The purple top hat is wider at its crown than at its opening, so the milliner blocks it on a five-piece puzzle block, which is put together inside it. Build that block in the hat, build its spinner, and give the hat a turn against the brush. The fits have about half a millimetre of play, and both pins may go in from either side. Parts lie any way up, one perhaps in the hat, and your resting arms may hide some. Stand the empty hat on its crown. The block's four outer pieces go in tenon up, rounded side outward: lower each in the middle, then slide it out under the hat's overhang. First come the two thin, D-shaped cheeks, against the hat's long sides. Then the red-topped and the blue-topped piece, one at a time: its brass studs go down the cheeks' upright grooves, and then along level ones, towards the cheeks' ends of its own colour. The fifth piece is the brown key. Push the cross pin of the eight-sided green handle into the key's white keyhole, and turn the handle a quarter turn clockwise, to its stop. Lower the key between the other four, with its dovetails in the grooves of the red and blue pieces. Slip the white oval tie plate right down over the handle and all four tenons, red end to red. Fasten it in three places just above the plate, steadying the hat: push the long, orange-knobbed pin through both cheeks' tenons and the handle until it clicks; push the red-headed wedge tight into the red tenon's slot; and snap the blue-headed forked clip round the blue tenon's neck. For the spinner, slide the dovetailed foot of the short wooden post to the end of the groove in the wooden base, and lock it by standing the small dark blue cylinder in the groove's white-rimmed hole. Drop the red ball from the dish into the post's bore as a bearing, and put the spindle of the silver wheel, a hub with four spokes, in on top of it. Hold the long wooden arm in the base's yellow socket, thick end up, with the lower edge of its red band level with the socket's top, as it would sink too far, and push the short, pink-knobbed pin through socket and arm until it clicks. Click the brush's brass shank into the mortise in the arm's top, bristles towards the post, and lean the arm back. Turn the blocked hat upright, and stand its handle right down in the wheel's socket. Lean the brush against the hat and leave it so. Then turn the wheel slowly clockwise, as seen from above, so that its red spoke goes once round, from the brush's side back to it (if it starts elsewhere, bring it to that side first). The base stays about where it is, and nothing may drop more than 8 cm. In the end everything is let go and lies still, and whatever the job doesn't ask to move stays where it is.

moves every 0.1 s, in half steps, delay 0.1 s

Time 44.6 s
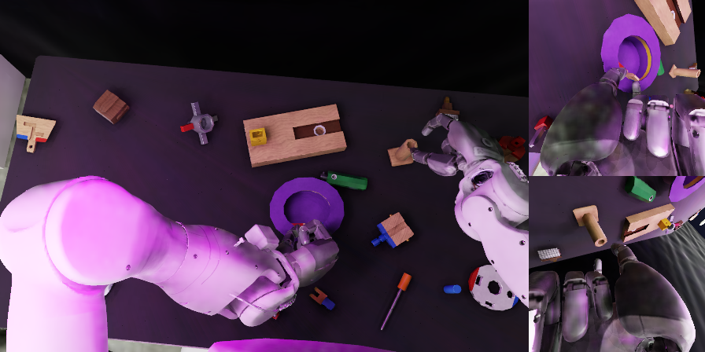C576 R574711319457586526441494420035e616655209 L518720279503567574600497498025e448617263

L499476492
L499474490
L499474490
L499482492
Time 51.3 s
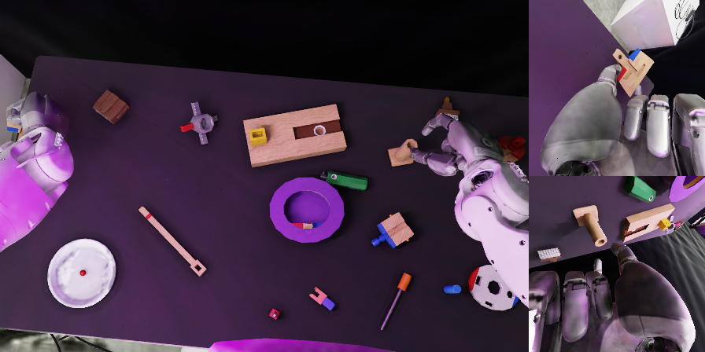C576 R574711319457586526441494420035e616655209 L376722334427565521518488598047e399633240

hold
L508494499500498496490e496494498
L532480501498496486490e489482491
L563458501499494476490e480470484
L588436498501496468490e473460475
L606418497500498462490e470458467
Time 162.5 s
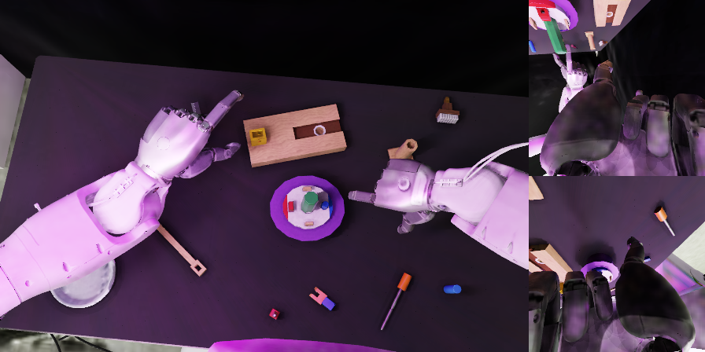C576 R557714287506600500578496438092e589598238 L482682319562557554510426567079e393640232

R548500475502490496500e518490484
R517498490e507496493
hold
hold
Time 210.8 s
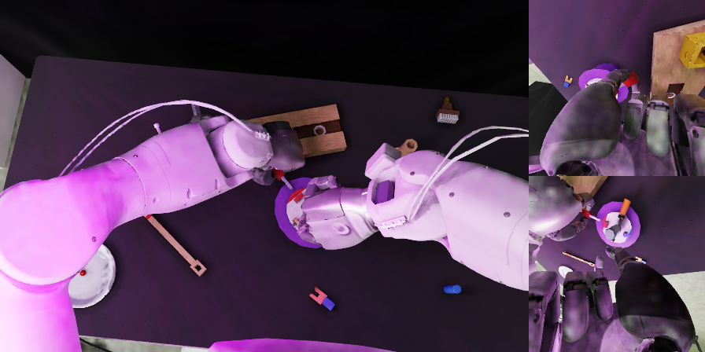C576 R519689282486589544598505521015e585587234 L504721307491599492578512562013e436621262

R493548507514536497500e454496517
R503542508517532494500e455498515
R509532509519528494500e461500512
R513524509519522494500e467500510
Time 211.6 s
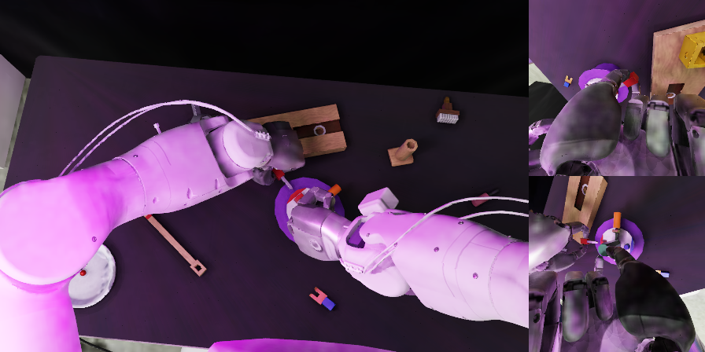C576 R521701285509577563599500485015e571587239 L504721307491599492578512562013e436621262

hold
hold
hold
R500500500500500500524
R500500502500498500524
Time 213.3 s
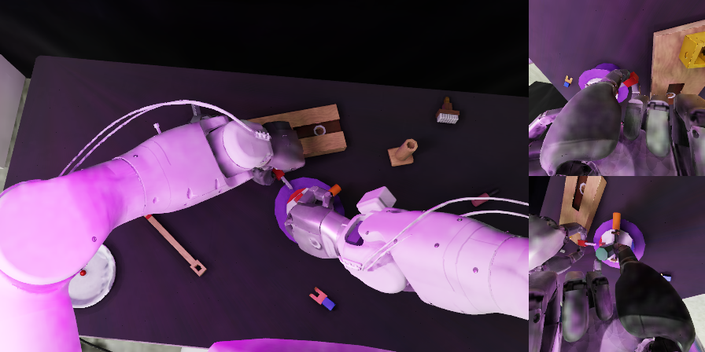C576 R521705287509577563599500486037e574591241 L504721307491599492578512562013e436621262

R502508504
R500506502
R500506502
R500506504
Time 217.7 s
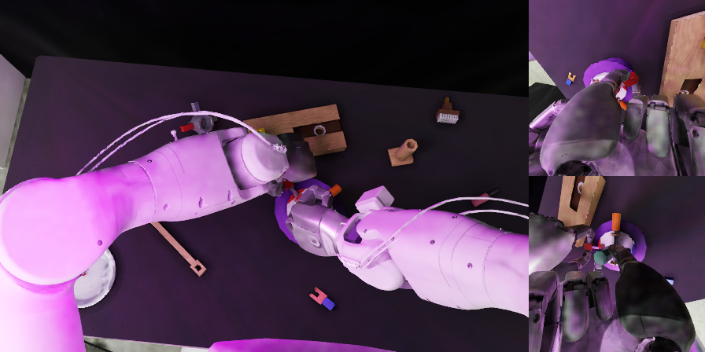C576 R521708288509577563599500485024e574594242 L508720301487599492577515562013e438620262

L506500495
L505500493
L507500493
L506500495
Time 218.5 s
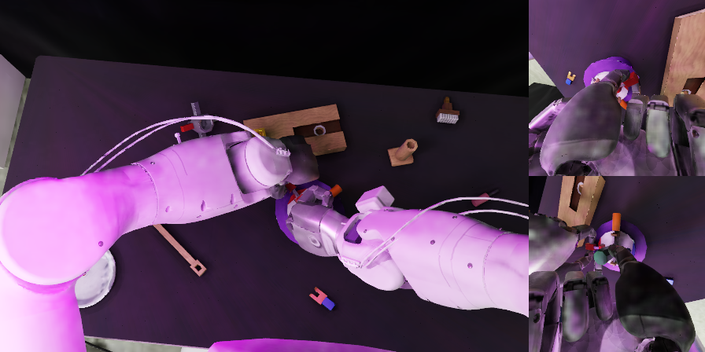C576 R521708288509577563599500485024e574594242 L509721300486599493577515562013e438619262

L509500489
L509500491
L509500491
L509500491
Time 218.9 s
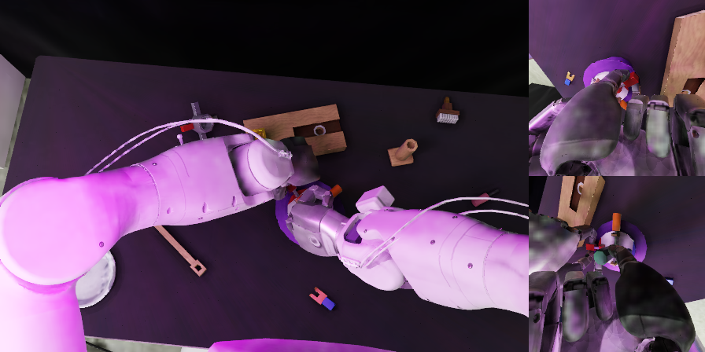C576 R521708288509577563599500485024e574594242 L509721300485599493576515563013e439619262

L509500491
L507500491
L507500491
L507500491
L507500493
L507498493
L507498493
L507500493
L507500493
L507498493
L509498491
L511500489
L513500487
L513498489
L511498489
L511498489
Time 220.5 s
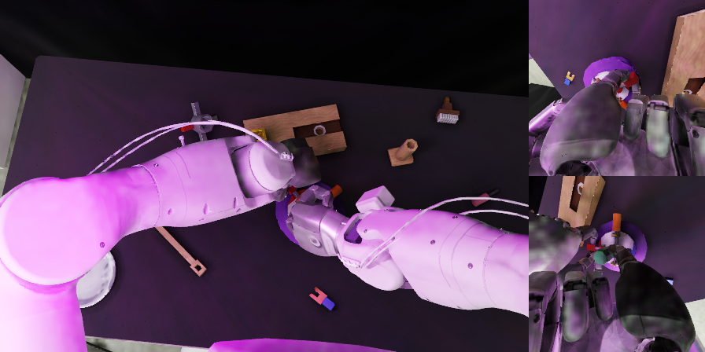C576 R521708288509577563599500485024e574594242 L509721299485599494576516563013e439619262

L511498489
L511500491
L507500493
L506498495
L506498495
L504498498
L502500500
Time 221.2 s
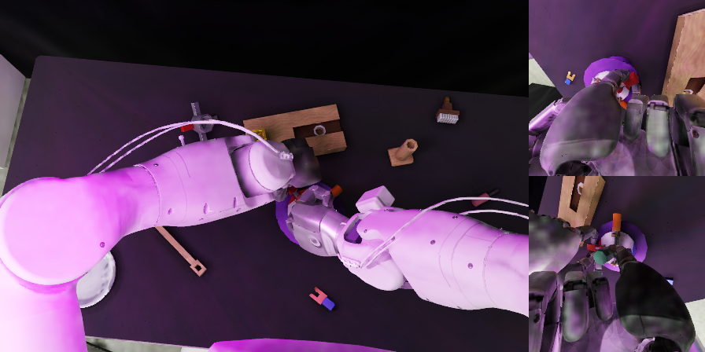C576 R521708288509577563599500485024e574594242 L510721299485599493576516563013e439619262

L500500500
hold
hold
hold
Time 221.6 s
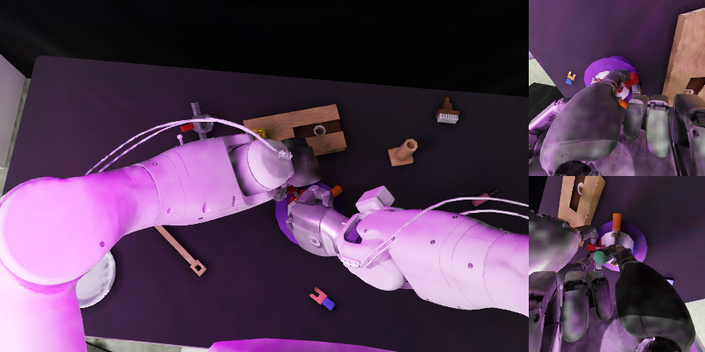C576 R521708288509577563599500485024e574594242 L510721299486599493577515562013e439619262

hold
R500500500500500500517
R500500500500500500517
R500500500500500500514
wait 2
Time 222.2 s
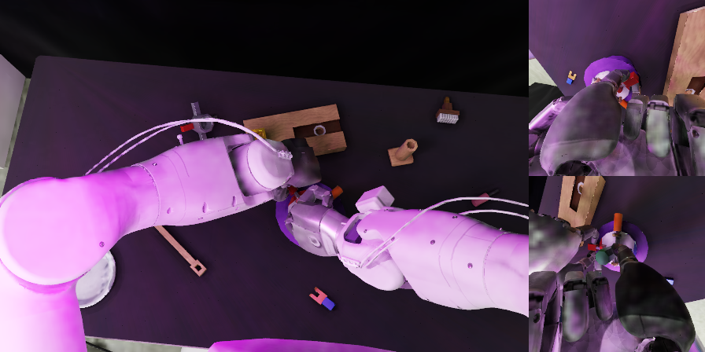C576 R521708288509577563599500485034e574594242 L510721299487599492577515562013e439619262

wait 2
R499492492
R498482486
R499482488
R500482486
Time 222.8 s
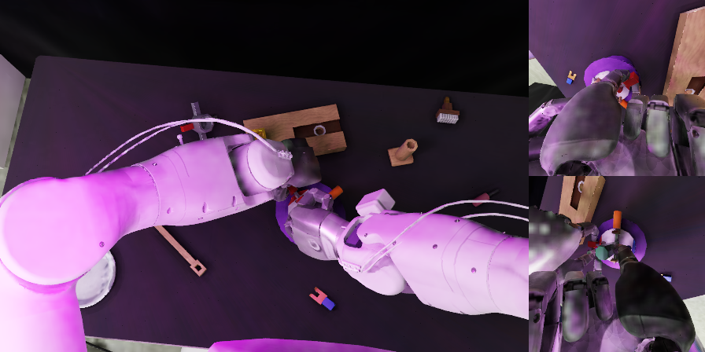C576 R521706286509577563599500486034e574592241 L510721299487599492577515562013e439619262

R500478484
R498478484
R500478484
R500478484
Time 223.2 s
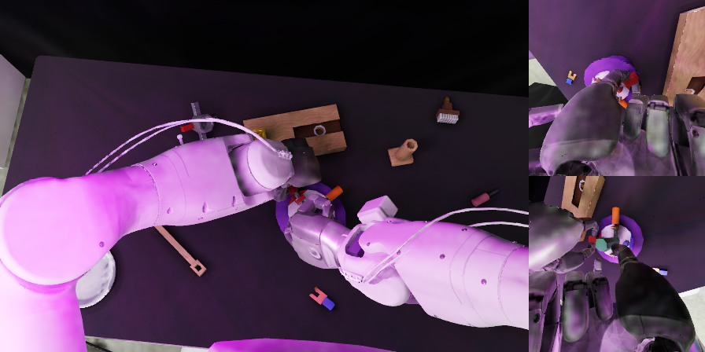C576 R520701282509577563599500486034e575588238 L510721299487599492577515562013e439619262

R499488492
hold
hold
hold
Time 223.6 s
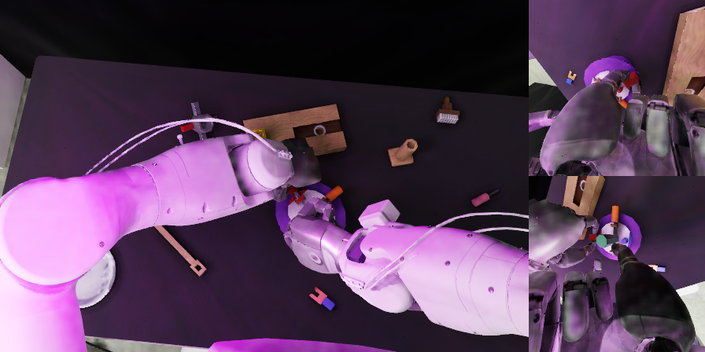C576 R520699281509577563599500486034e576586237 L510721299487599492577515562013e439619262

R502500500e502500500
R504502500498504502500e502502500
R506504497494510503500e504502500
R506504497490514505500e506502499
R508506495489518507500e508504499
R509506493487522507500e512506499
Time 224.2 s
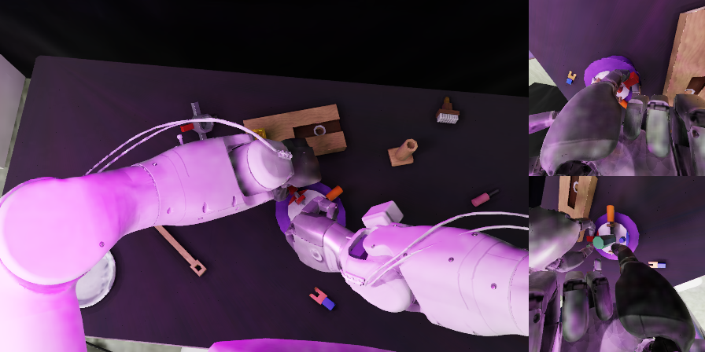C576 R521700280512580558597502477034e576586237 L510721299487599492577515562013e439619262

R509508493485526510500e512506499
R511508491481528510500e512506499
R511510489479530512500e516506498
R511510487479534514500e516508498
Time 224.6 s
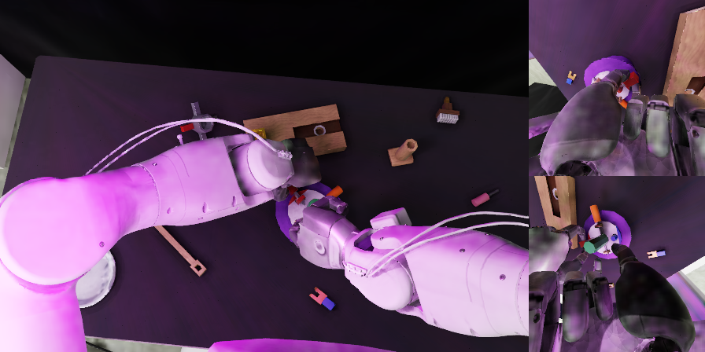C576 R524702278516588544590505458034e579588237 L510721299487599492577515562013e439619262

R510510485477538515500e518508498
R508510483475538515500e518508498
R506510481474540517500e518508498
R506508479472542517500e520510496
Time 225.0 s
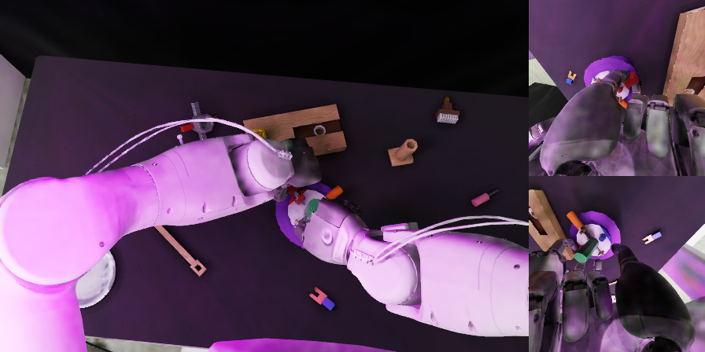C576 R526704275516596523574504433034e583589236 L510721299487599492577515562013e439619262

R504508477470542519500e522510496
R502508478470544519500e520510496
R500506478470544519500e520510496
R496504478470544519500e522512496
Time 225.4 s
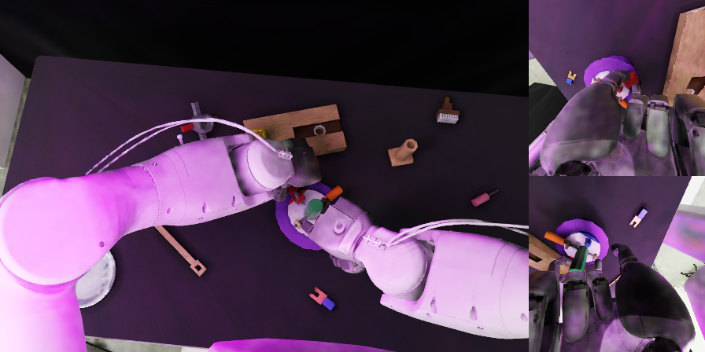C576 R526706269503600494544493411034e587592235 L510721299487599492577515562013e439619262

R494502481470546519500e522512496
R494500481470544519500e519510494
R492498481470544521500e519510494
R492498483472544521500e519512494
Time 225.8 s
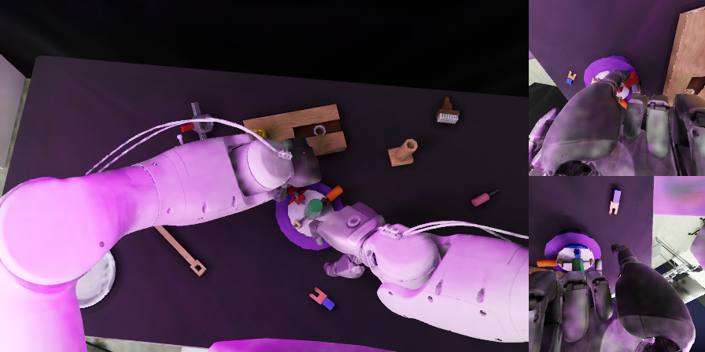C576 R525706265485596475518478404034e591594235 L510721299487599492577515562013e439619262

R491496487472544519500e519512494
R491496489472542519500e517512494
R491496491474540519500e517510494
R491494493474538517500e515510494
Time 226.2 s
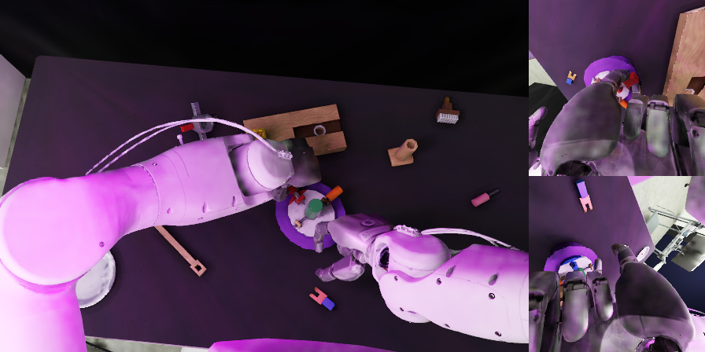C576 R523706262462585464492458410034e595596233 L510721299487599492577515562013e439619262

R491492493476536517500e515510494
R493494495477534515500e515510494
R494494499479532514500e513508495
R496494498481528512500e511508495
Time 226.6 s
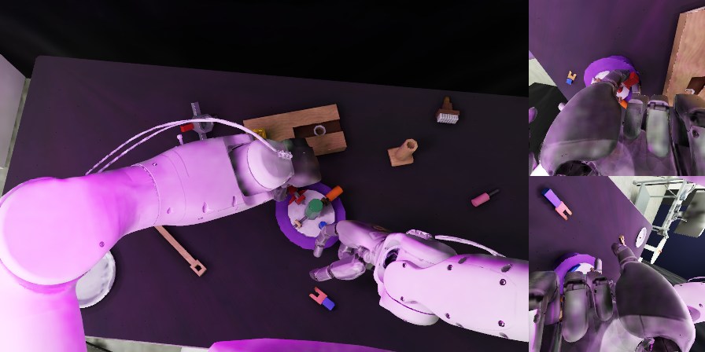C576 R521704260442573463475441423034e598598232 L510721299487599492577515562013e439619262

R496496498483526512500e511508495
R496496500485522510500e510506497
R498496500487518507500e508504497
R498498500491514507500e506504497
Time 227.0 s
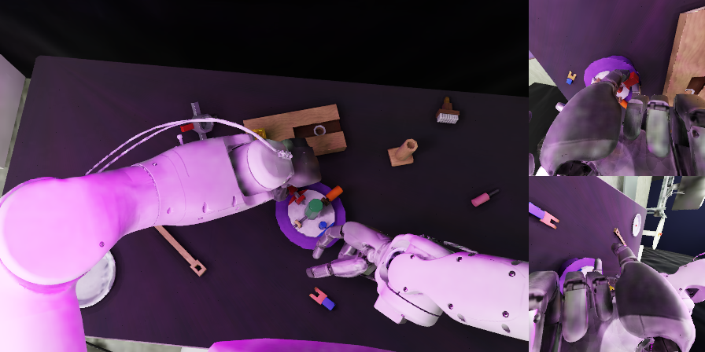C576 R520703260430563466467430437034e600600231 L510721299487599492577515562013e439619262

R498498500492510505500e504504498
R500500500496506502500e504502498
Re502500500
hold
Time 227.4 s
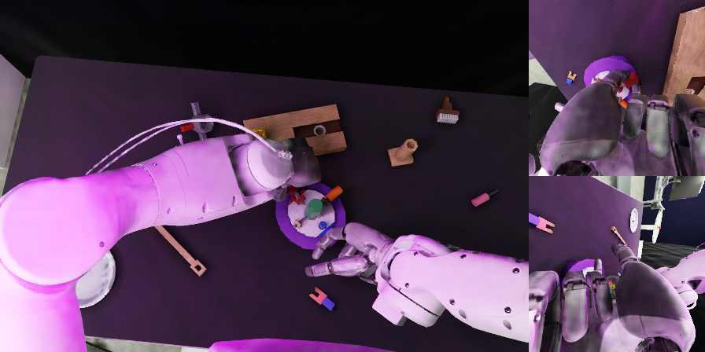C576 R520703260426559468466426442034e601600231 L510721299487599492577515562013e439619262

hold
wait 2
R502500500498502500500e500500500
R502502502496506500500e502502500
R502504502492510503500e502504500
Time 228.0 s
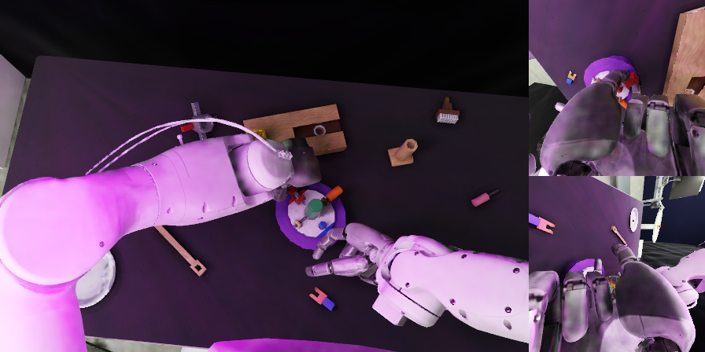C576 R520703260426559469465425444034e601601231 L510721299487599492577515562013e439619262

R502506502488516503500e504508500
R502508500485520506500e506510499
R504510502483526506500e508512499
R506512501481530506500e510514499
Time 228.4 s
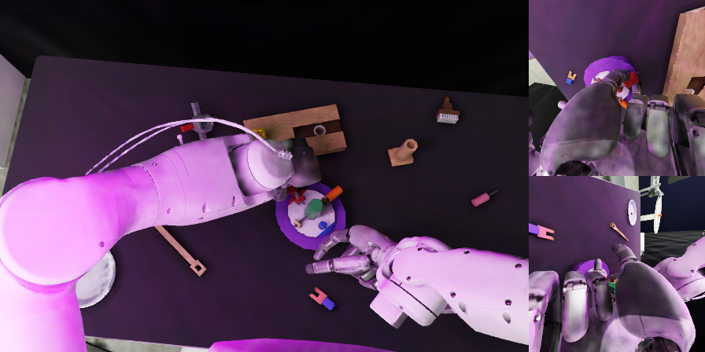C576 R520704261420554473461419455034e602602231 L510721299487599492577515562013e439619262

R508514501477532507500e510516499
R508516501473536509500e510518499
R510520499471540509500e512520499
R512522499469542507500e512522497
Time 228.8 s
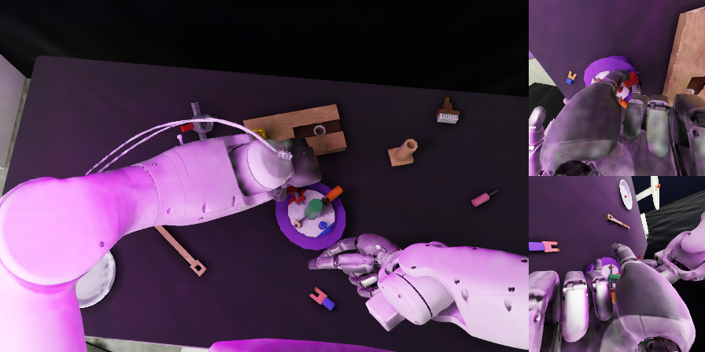C576 R522708261411544488458410487034e604606230 L510721299487599492577515562013e439619262

R514524497467542508500e512522497
R515526492463544508500e511522495
R515526490461546508500e513524495
R515526488461548508500e513524495
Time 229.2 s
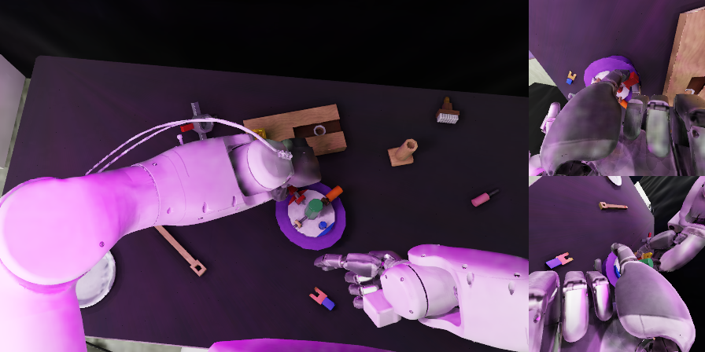C576 R525713260408538508465410525034e607611230 L510721299487599492577515562013e439619262

R517528486459548509500e513524493
R516530482459548509500e513524493
R514528480458548507500e513524493
R514528478456546507500e513524491
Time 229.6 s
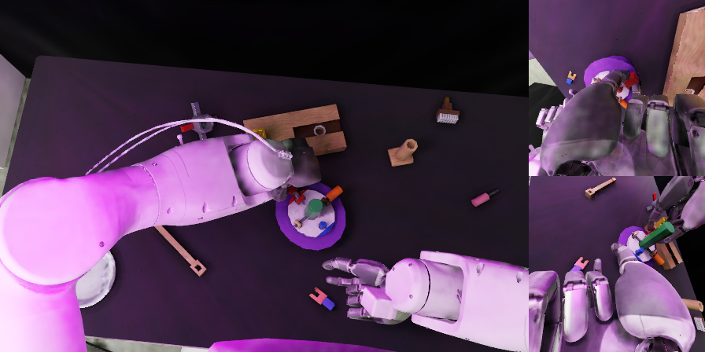C576 R528719257411538527483420557034e609616228 L510721299487599492577515562013e439619262

R514526476457546509500e511522491
R511524475457546509500e511522491
R509522475458544507500e511522489
R507520473459542509500e511520489
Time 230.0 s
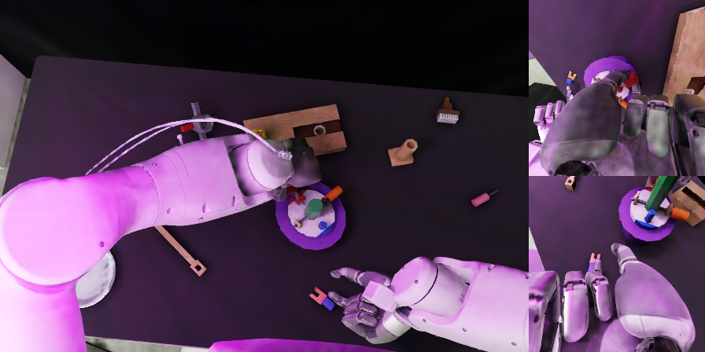C576 R530724252421544543512443581034e611621226 L510721299487599492577515562013e439619262

R505518475461540508500e511520489
R505516475463538508500e509518489
R504512479465536508500e509516489
R502512480467532508500e507516489
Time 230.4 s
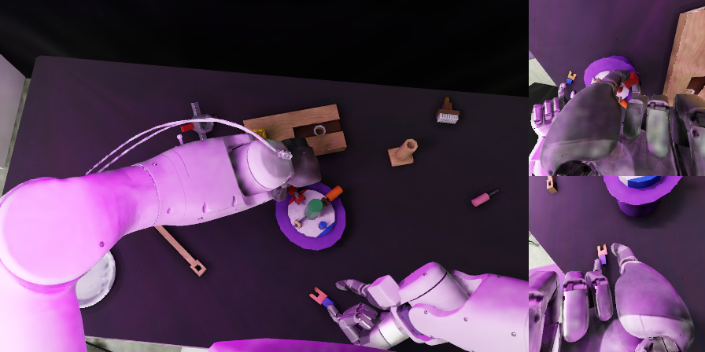C576 R532728246432554550540470587034e613625224 L510721299487599492577515562013e439619262

R502510482469530507500e507514491
R502508486473526507500e507512491
R501506488476522505500e505510491
R499504490480520504500e505508493
